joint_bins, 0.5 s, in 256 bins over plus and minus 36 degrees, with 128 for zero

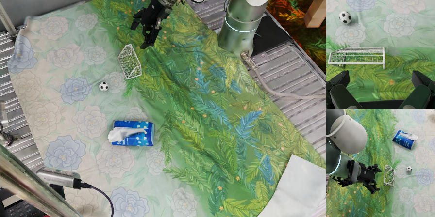R joints -19 -5 -3 143 107 78 -121, 356 -153 81, 60 -2 -80, -8 -100 -3, 93. Camera 648 567 1002, -24 -40 -89, -89 46 3

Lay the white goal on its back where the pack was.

126 130 128 131 133 131 119 254
